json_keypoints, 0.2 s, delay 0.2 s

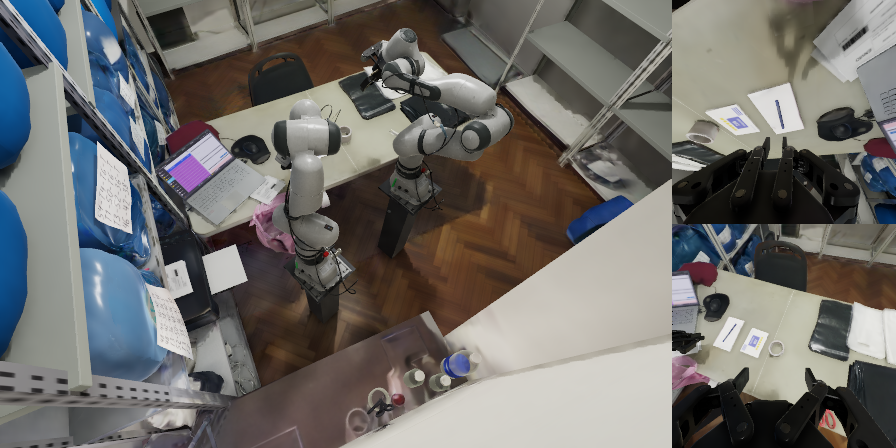R 344 -373 389, 47 1 -88, 2 -100 -1, 89. L 477 14 141, 52 -36 -78, 57 82 0, 24. Camera -511 654 1440, 35 -34 -87, -69 -72 0
{"right": {"points": [288.1, -375.1, 494.6, 343.3, -318.9, 388.9, 345.3, -428.1, 388.3]}, "left": {"points": [414.0, 56.5, 233.9, 489.1, 31.9, 140.9, 464.0, -4.6, 140.8]}}

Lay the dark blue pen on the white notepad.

{"left": {"points": [415.3, 58.9, 235.9, 490.6, 34.2, 143.0, 465.1, -2.7, 143.0]}}
